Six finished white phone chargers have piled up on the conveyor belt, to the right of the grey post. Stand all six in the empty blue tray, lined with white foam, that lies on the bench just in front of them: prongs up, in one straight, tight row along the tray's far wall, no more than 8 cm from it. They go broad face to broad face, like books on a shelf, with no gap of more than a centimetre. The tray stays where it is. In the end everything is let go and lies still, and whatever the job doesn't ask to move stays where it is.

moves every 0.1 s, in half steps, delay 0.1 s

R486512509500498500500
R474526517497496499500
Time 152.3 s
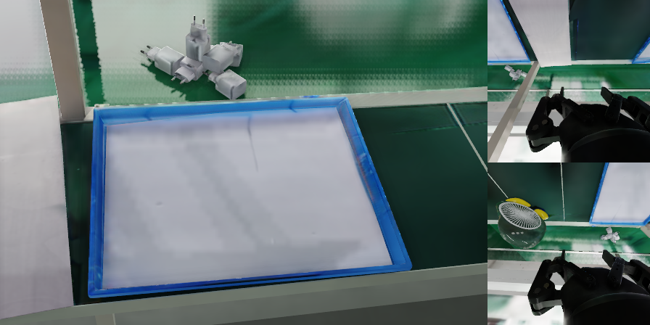C547 R591573419494587550402504482087e601531269 L376575381492587549401500484087e412533233

R452546533497492499500
R432562548497490497500
R413580561497488497500
R401592569495488497500
R394600574495488497500
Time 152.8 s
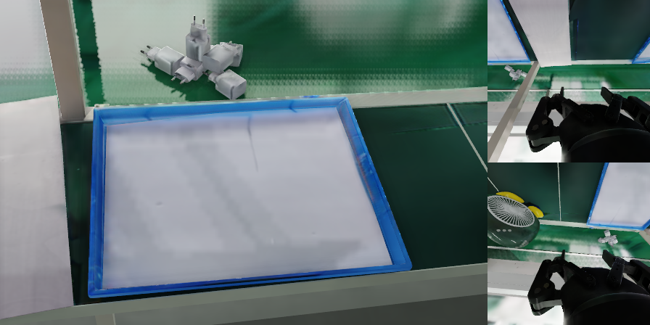C547 R580584425493587548403506475087e601524277 L376575381492587549401500484087e412533233

R392604574493486498500
R389604573493486498500
R389604573494486500500
R388602574494486500500
R386600576494484500500
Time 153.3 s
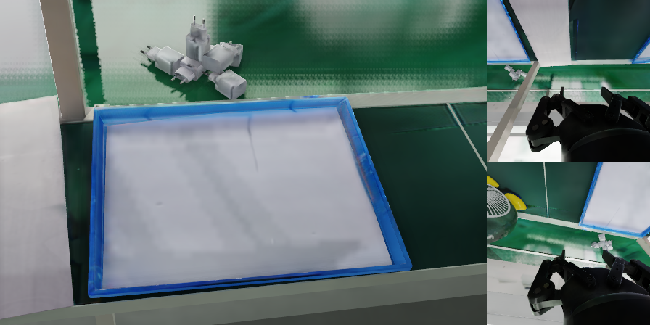C547 R560605436491589544407508464087e597510303 L376575381492587549401500484087e412533233

R384600577494484500500
R384602577494482502500
R384606577494480502490
R384608575494480502490
R386610574496476501486
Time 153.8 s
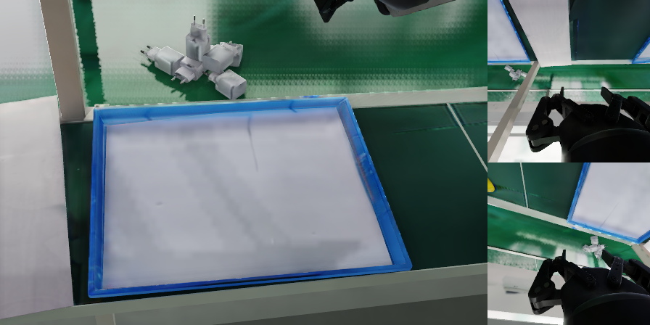C547 R543621445486591540412507454077e589506329 L376575381492587549401500484087e412533233

R384610575497476503494
R386610574497474505490
R388610574497472505495
R395604571497470505490
R402600567498472507494
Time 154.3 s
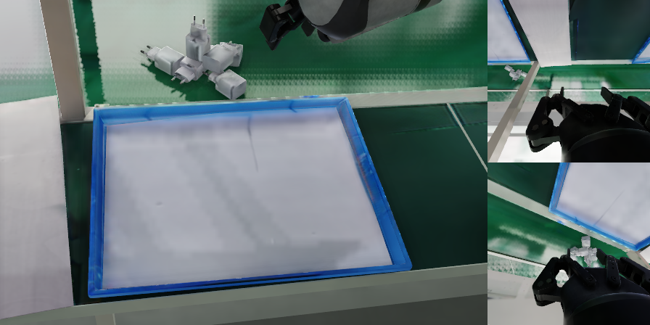C547 R524641454479592534420504440064e580512356 L376575381492587549401500484087e412533233

R413588563500474506494
R425580559501478508500
R439568552503482508500
R450560546503484508500
R465548539504488505500
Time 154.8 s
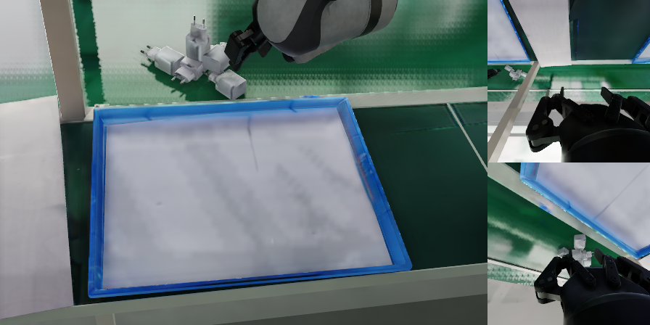C547 R511656461473592529428501430058e575522374 L376575381492587549401500484087e412533233

R473538534504492505500
R484522527503494503500
R488510521503496503500
R491500518505496503500
R492496515505496503500
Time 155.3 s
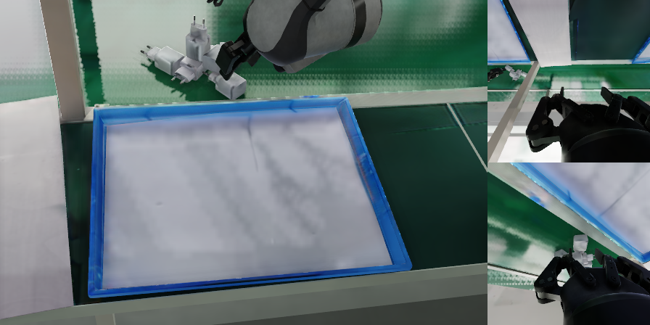C547 R509662463471591528429499429058e574527380 L376575381492587549401500484087e412533233

R494496513
R495496510
R497498509
R498500507
R499502504
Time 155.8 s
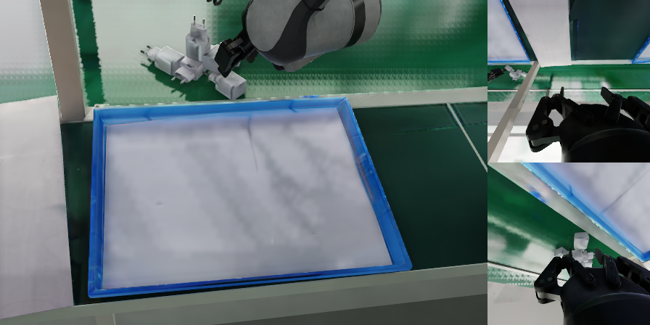C547 R508661465470591530430500428058e574527381 L376575381492587549401500484087e412533233

hold
hold
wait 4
R496516501
R491532503499498498500
R487548506
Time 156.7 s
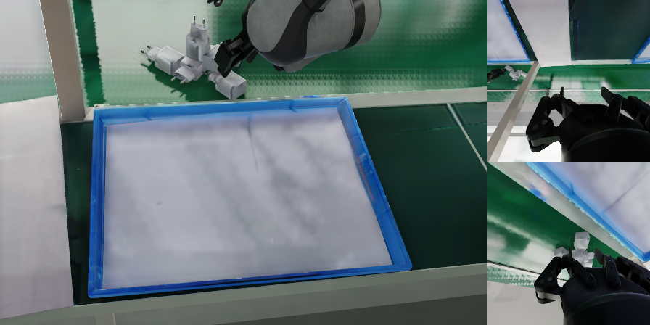C547 R508662465469591529431500428058e574529382 L376575381492587549401500484087e412533233

R486556509
R487554513
R490548514
R492536513
R494526513
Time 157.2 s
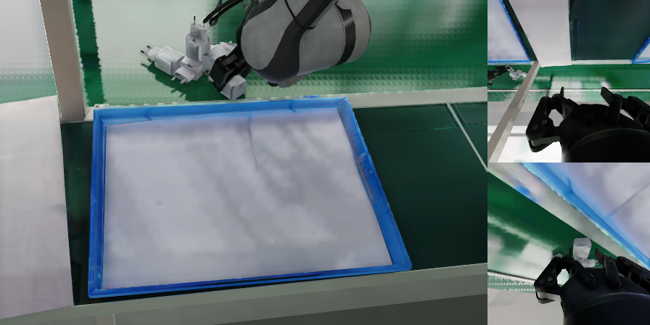C547 R506671465469591528431499427058e572534387 L376575381492587549401500484087e412533233

R497514509
R498508507
R500504506
R499502504
R501502504
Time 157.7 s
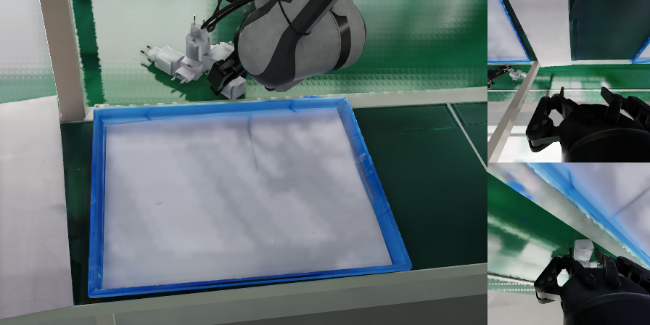C547 R505673466469591528431499427058e571536388 L376575381492587549401500484087e412533233

R501502504
R501502502501500497460
R501500502500500500460
R500500500500502500460
R503500501500502500460
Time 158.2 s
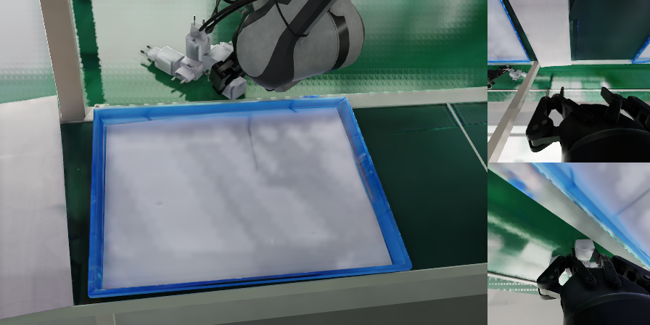C547 R505673467470591529432501427039e570536388 L376575381492587549401500484087e412533233

R502502499500502500461
R499500498498502501461
R501500497498502501461
R501500497
R513500487
R525498475
R538496462
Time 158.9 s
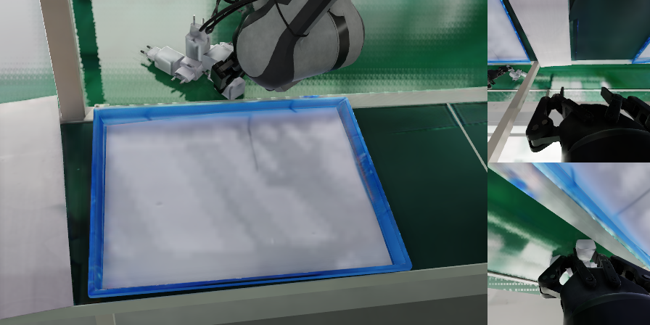C547 R505673467470591530432501427039e570536387 L376575381492587549401500484087e412533233

R551496449
R553480444
R549466437495498497490
R533452430494498496490
R519446424492496496490
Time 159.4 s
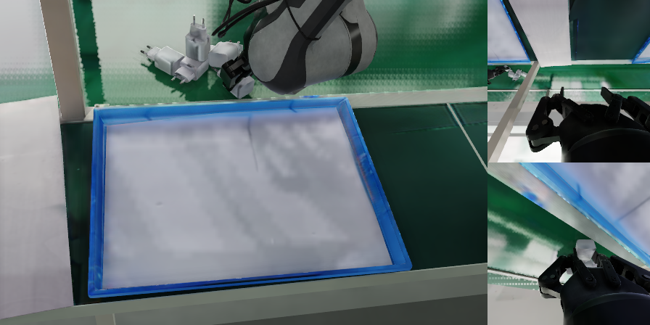C547 R510670464469589532430501428039e572532385 L376575381492587549401500484087e412533233

R506448424495496497490
R502452430
R504462431
R506470430
R504476431
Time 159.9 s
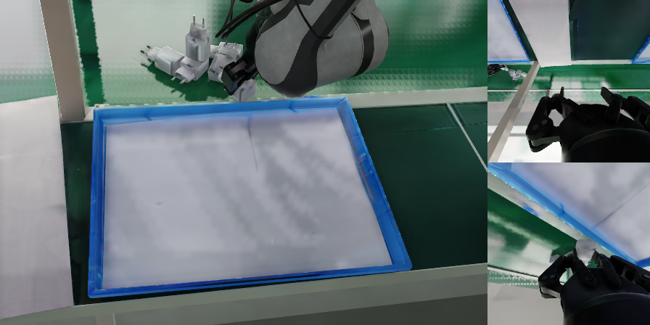C547 R510665455469590530432501427039e573527380 L376575381492587549401500484087e412533233

R502480432
R503480434500504500490
R506482435
R506482437
R509482438
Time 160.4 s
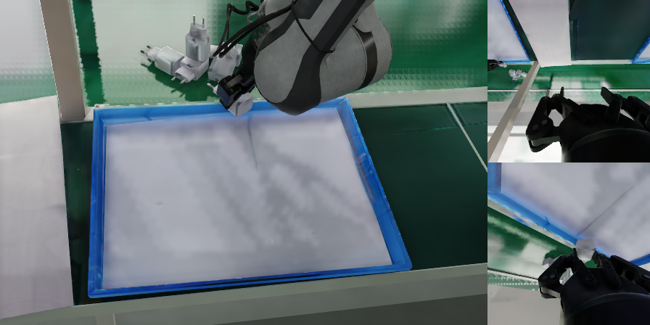C547 R508664445469590530432500427039e571524375 L376575381492587549401500484087e412533233

R509482440
R509482440
R509482438
R508482436
R507482434500504500490
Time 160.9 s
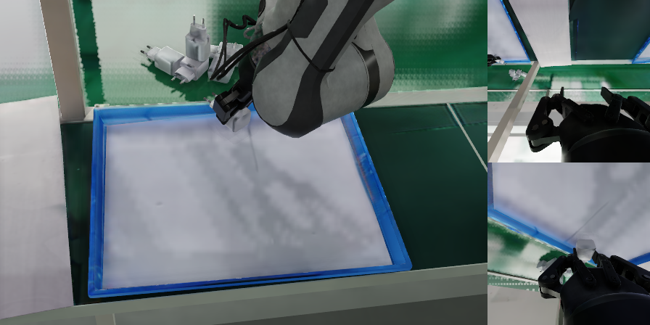C547 R507664435469590530431500427039e568521369 L376575381492587549401500484087e412533233

R507480434
R506482424
R505482414499504498490
R504496418
R505510427
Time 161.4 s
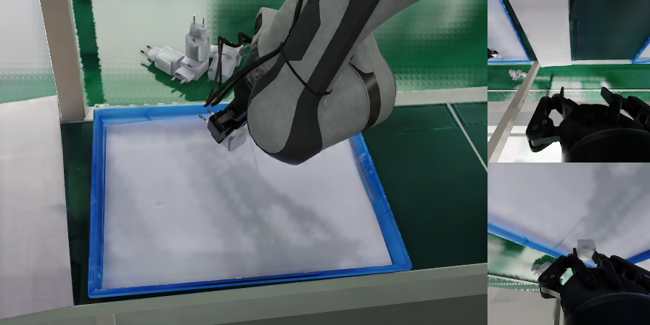C547 R505664424469590530431500428039e565519365 L376575381492587549401500484087e412533233

R509522453
R515530474
R514526491
R511518496
R508510497
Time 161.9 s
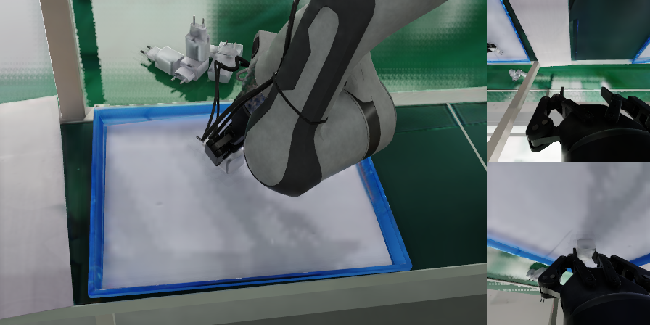C547 R506668418470591530430500428039e561520363 L376575381492587549401500484087e412533233

R503502497
hold
hold
hold
hold
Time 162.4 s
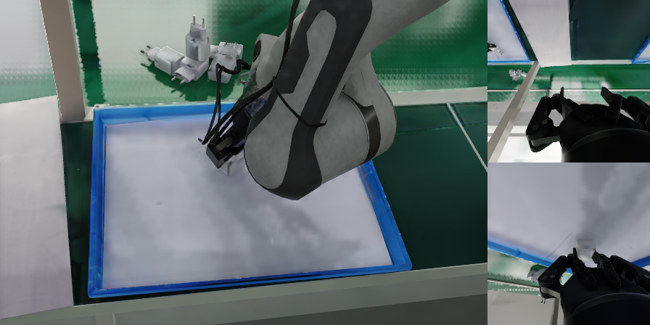C547 R506668418470590530430500429039e561521364 L376575381492587549401500484087e412533233

hold
R503500497
R503500497
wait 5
R500502500
R500506500
R500506500
R500506500
R500506500
R498506501
R498504501500500500525
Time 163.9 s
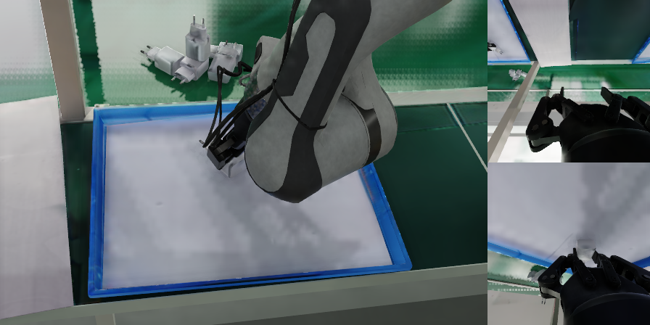C547 R506669417470590530430501429039e560521364 L376575381492587549401500484087e412533233

R499502503500500500525
R499502503500500500525
R497500503500500500518
R497500503498500501509
hold
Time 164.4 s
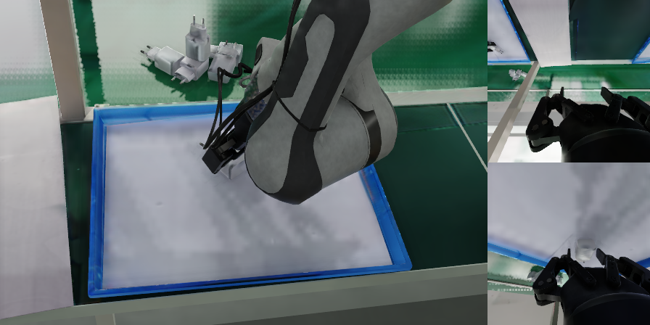C547 R506669417470590530430501429064e560521364 L376575381492587549401500484087e412533233

R498500501494500496500
R501500502489500491500
R504500499481500481500
R504494499475500477500
R504486499471500470500
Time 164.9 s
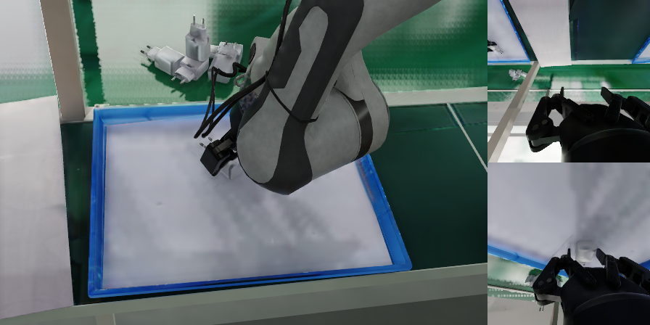C547 R507671417476594523430500429064e560521362 L376575381492587549401500484087e412533233

R501478496468500467500
R503476495465502465500
R503478495463504464500
R508482497462504462500
R513486502463504460500
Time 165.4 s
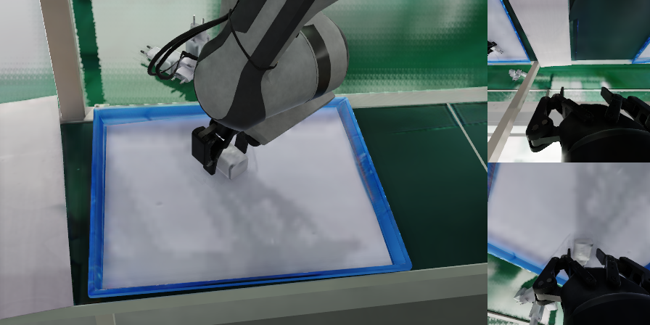C547 R506669415496600500431497428064e557520358 L376575381492587549401500484087e412533233

R515494506465504457500
R513502508466504455500
R512506511465504453500
R513508515467504452500
R515508518470504453500
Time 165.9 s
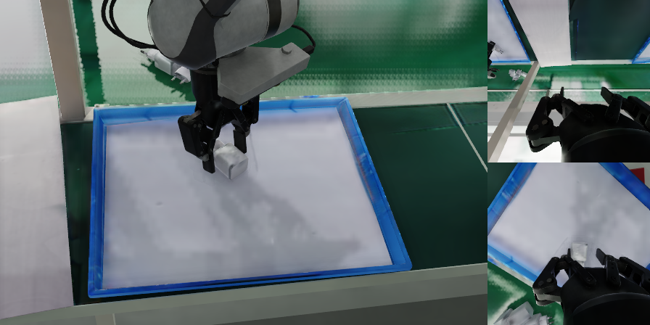C547 R506668413521594473430495428064e550527363 L376575381492587549401500484087e412533233

R515508520472504455500
R516506522475502458500
R516502524478502461500
R516500524482504466500
R516496524485504469500
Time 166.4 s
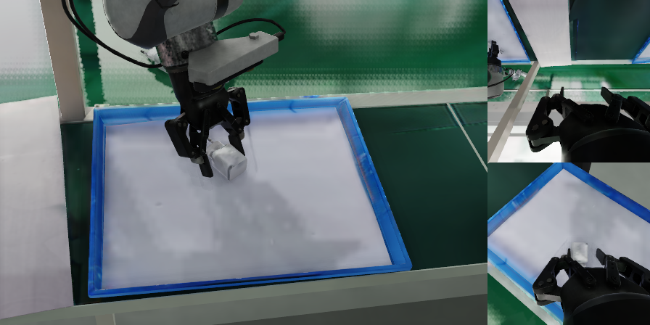C547 R506670412537582457430495429064e542538370 L376575381492587549401500484087e412533233

R516494522489504472500
R515490520492502475500
R515488518497502480500
R515486518501502483500
R516484516503502484500
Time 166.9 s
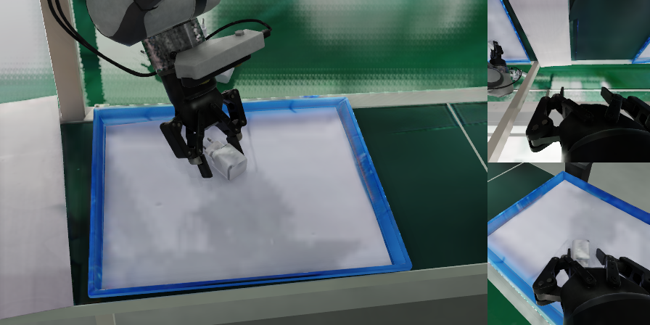C547 R506671413542577452430495429064e539545373 L376575381492587549401500484087e412533233

R518484515504504486500
R520484515504504486500
R515486512503504491500
R509492508503502495460
R505496503501502497460
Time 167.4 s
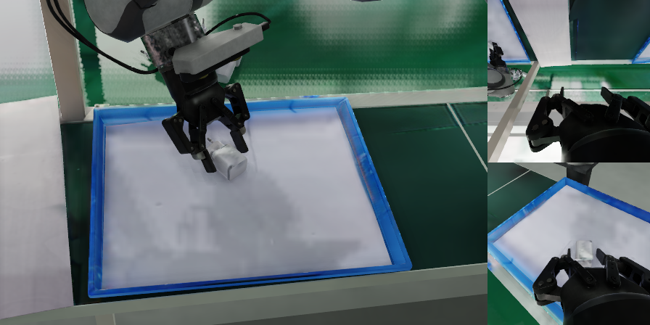C547 R508669416546575453429500430056e539546374 L376575381492587549401500484087e412533233

R501500497499500498460
R499500496500500500460
R499500498500500500460
R499502498500500500461
R499502498500500500461
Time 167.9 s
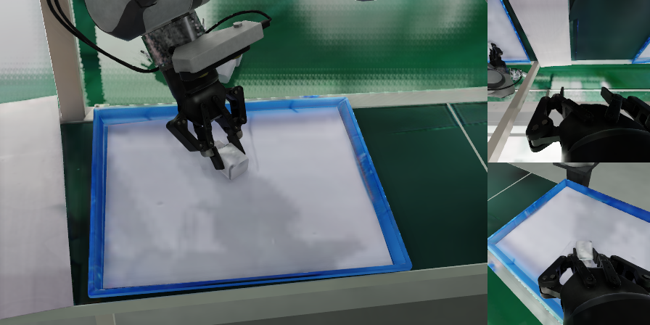C547 R508669415546575453429500430039e539546374 L376575381492587549401500484087e412533233

R499502498500500500461
R499482498
R499462498
R494452496499496515490
R489446493498492532490
R484454489496486552490
R484466482497484566490
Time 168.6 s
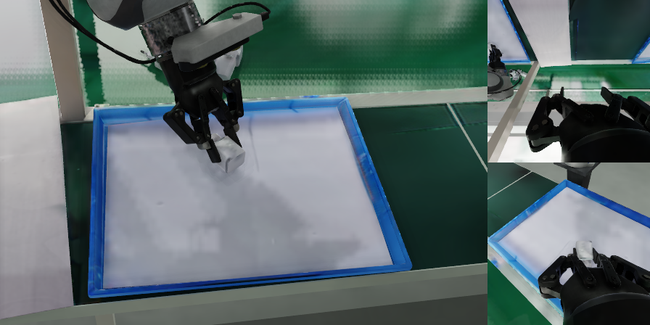C547 R506664416541579454431494428039e542542373 L376575381492587549401500484087e412533233

R484476478497480573490
R487482475500480576490
R487486479504478575490
R487486481508476575490
R486484490514474573490
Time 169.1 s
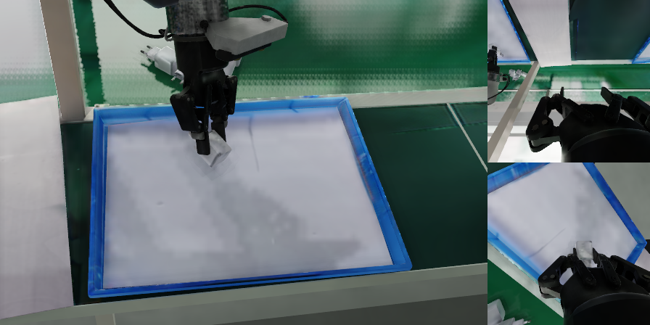C547 R500663416509590457450466420039e553530371 L376575381492587549401500484087e412533233

R486480496518474572490
R487478504524476570490
R487478511527476569490
R489478516533476567490
R490480520536476564490
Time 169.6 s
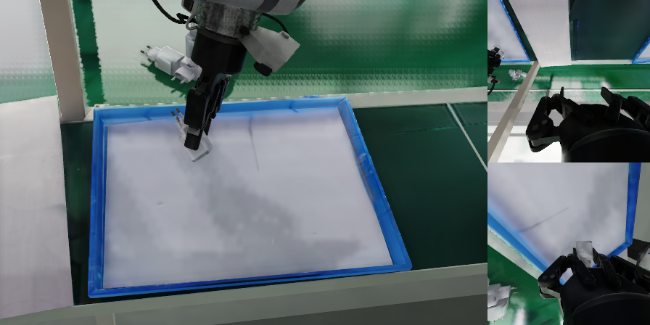C547 R492662419470589466484461410039e563524371 L376575381492587549401500484087e412533233

R490480527540478563490
R489482531543480559490
R490486533544482555490
R492490534544482551490
R492498534542486543490
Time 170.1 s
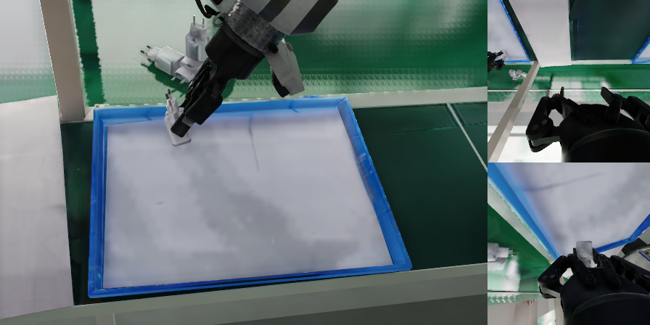C547 R485658425439577480507480402039e569523373 L376575381492587549401500484087e412533233

R492508532540488537490
R490528527534492527490
R488544521528494520490
R486554515520496510490
R487560513514500504490
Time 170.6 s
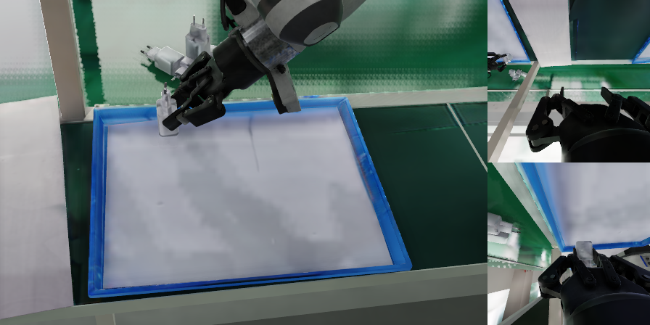C547 R481661427427567486515496401039e571526378 L376575381492587549401500484087e412533233

R496548512510502499490
R504534511509502497490
R511522513509502497490
R513514513509502495490
R514512510509502495490
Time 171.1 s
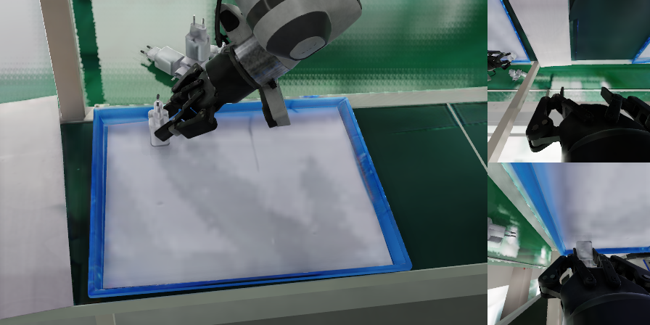C547 R479664427426566487515497401039e570530382 L376575381492587549401500484087e412533233

R515512508509502495490
R514512504507502496490
R510510499
R507506496
R504504494
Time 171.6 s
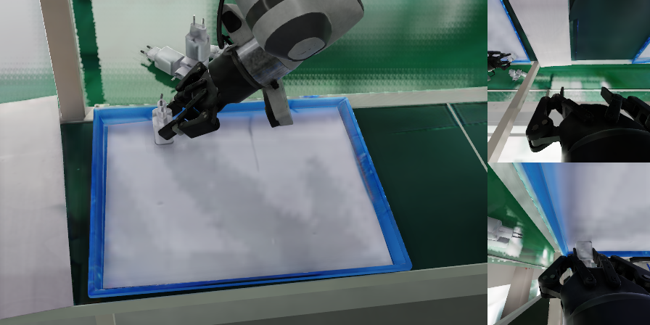C547 R480666429427568490514500401039e570530382 L376575381492587549401500484087e412533233

R503500495
R501500496
hold
hold
hold
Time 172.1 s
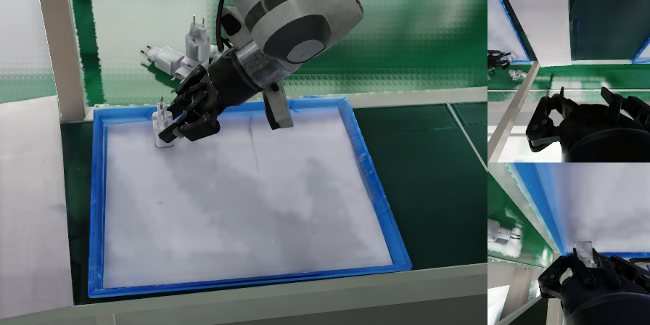C547 R480666428428568490514500401039e570530382 L376575381492587549401500484087e412533233

R503496501
R503496501
R503496501
R503496501
R503496501
R501498502
R497502503
R497502503
R496504501
R496504501
R494504502
R497504503
R497504503
R497502503498500501527
R495502504498500501527
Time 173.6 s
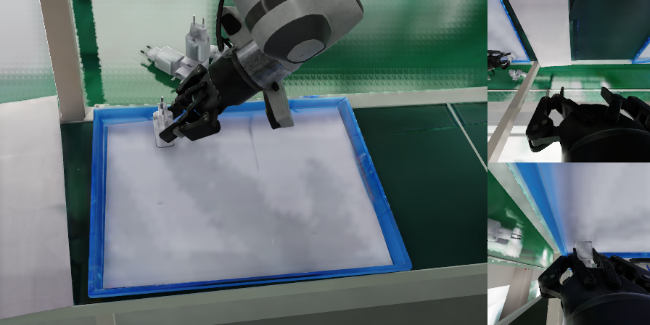C547 R481666429428569490514500401042e570530382 L376575381492587549401500484087e412533233

R494502502498500501527
R494502502498500501519
R496502501498500501510
R498504501
R498504501
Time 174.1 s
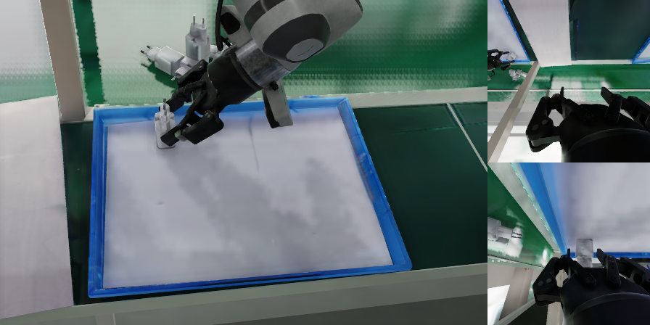C547 R480666429428569490514500401065e569530382 L376575381492587549401500484087e412533233

R498504501
hold
hold
hold
hold
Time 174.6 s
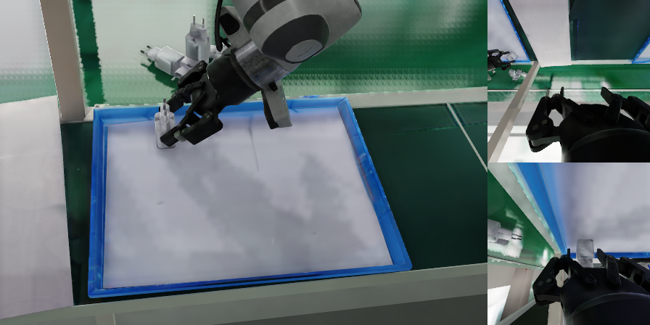C547 R480667429428569490513500401065e569531382 L376575381492587549401500484087e412533233

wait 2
R503498495
R505496490
R516486490
R525476494
R540462495
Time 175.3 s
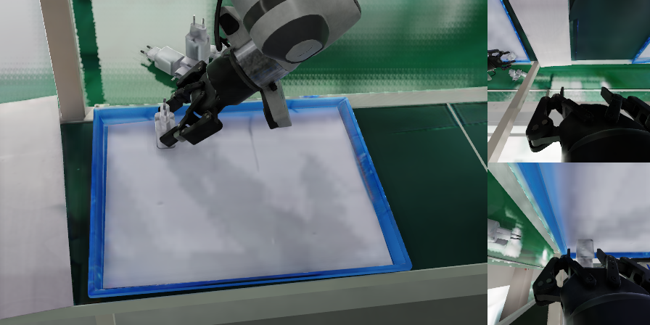C547 R480666429428568490514500401065e570529381 L376575381492587549401500484087e412533233

R551448495
R562436496
R568432494
R571420491499504492500
R574412488499508485500
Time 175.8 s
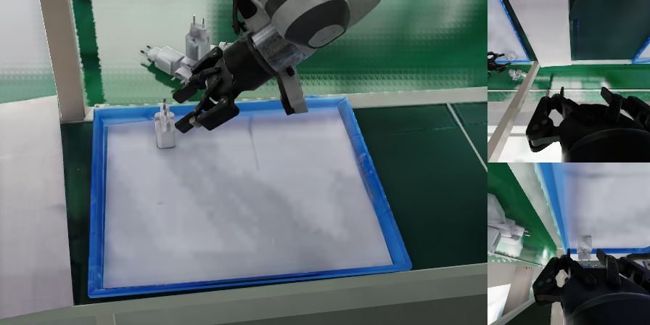C547 R487659432428568490513499401065e573524375 L376575381492587549401500484087e412533233

R575394483497518472500
R575380479495526460500
R573382478495536453500
R568390477498544450500
R561408473499552452500
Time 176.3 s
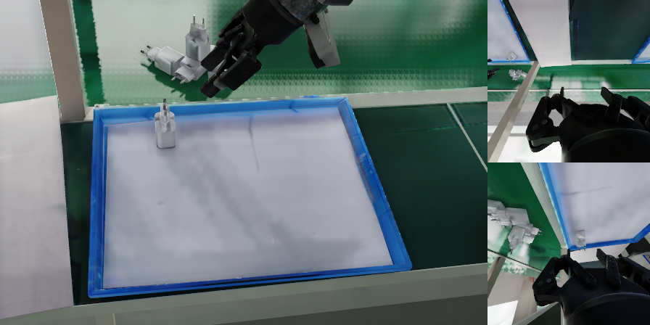C547 R497640432444583494498492400065e577513359 L376575381492587549401500484087e412533233

R557426475500556456500
R551446481502560461500
R546458487503562465500
R537470492504564469500
R528476497508564472500
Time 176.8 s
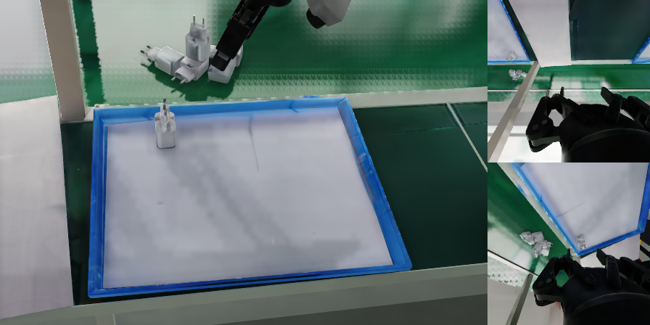C547 R505629430472595509457496410065e580507343 L376575381492587549401500484087e412533233

R516484503509564478500
R510490509510564480500
R505498521511566484500
R499502534512566485500
R486512553513568487496
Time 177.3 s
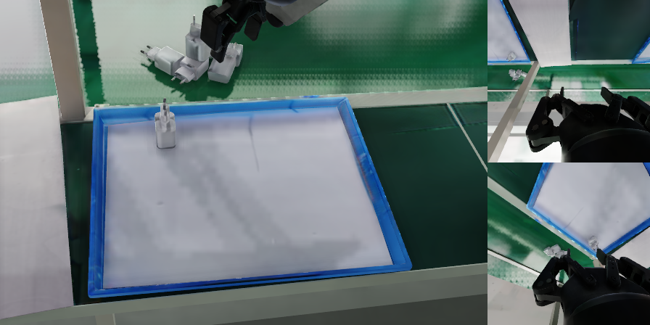C547 R507627431491597523427509432065e579508342 L376575381492587549401500484087e412533233

R474522566513568489500
R459538585517574494495
R446550598520578497500
R433566609527584504500
R425576616531586511500
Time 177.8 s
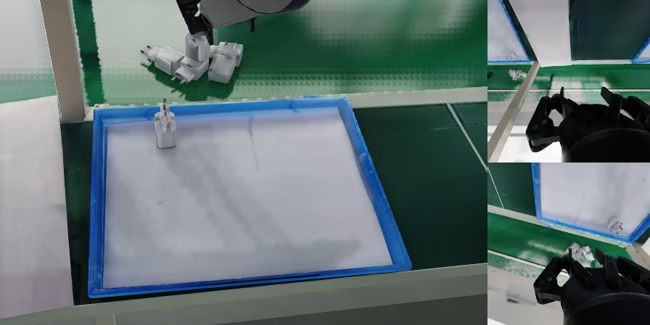C547 R503631446511592537405521477060e573513355 L376575381492587549401500484087e412533233

R424584612535584516500
R425586610538580519500
R431580597536570520500
R438574586534562520500
R450564572527548518500
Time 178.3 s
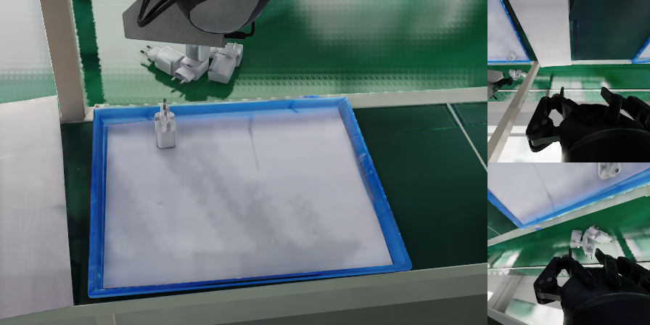C547 R492647466524583550406507533060e559528373 L376575381492587549401500484087e412533233

R460556562524538515500
R474546547514522510500
R484538535506512506500
R487524519501504504500
R488512508
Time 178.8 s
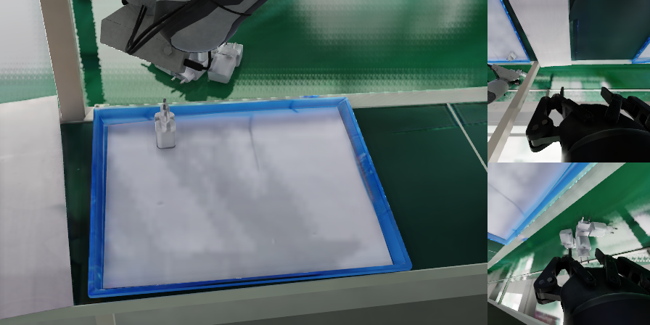C547 R490654474528579554411499546060e552537378 L376575381492587549401500484087e412533233

R487506500
R488504496
R489504493
R489506493
R492506494
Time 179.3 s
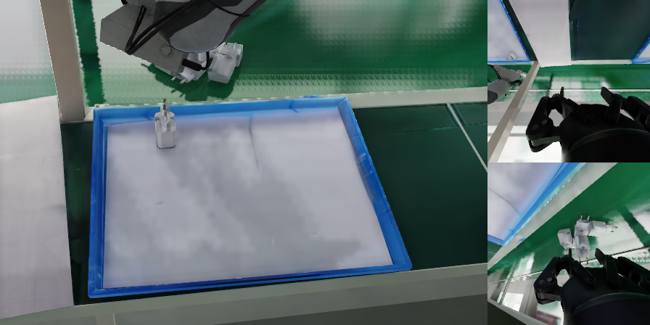C547 R489654474527579554411499546060e551538379 L376575381492587549401500484087e412533233

R494504496
R497504497
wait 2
R500512506498502501500
R504524513497502499500
R509534520
R515540527
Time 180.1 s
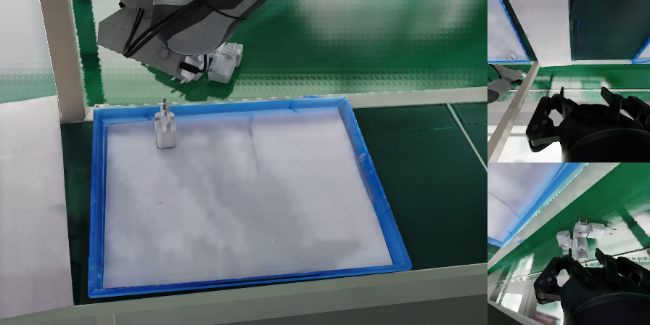C547 R489657474527580554411499546060e551540380 L376575381492587549401500484087e412533233

R516538528
R516532528
R510524524
R509516520
R506508517
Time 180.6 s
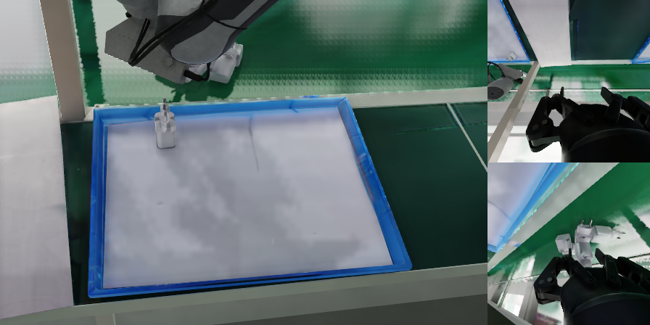C547 R491663478528580553412500547060e550544382 L376575381492587549401500484087e412533233

R504502513
R504500511
R505498509
R505498509
R505498509
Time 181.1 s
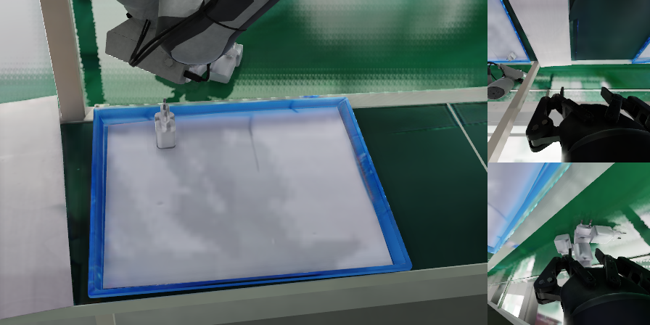C547 R491663478528580553412500548060e549545383 L376575381492587549401500484087e412533233

R504498507499498498460
R503498503499498498460
R500500500499500498460
R499500498500500500460
R499500498500500500461
